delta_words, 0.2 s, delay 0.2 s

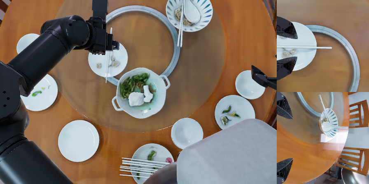R 431 787 272, -32 58 75, 92 0 39, 92. L -123 884 359, 2 96 28, 100 0 -7, 44. Camera 1002, 0 98 20, 100 0 0

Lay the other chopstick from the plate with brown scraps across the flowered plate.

L left 1 down 24 tipaway 0 close 20
